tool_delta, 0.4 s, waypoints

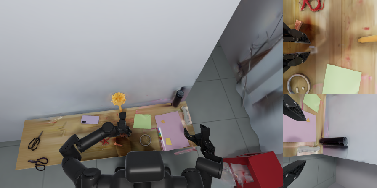R 340 1134 307, -19 57 80, 98 1 22, 108. L -134 1304 277, 0 100 -1, 99 0 12, 27. Camera 1353, -1 90 44, 100 1 0

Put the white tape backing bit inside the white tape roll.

L504498536500500499493
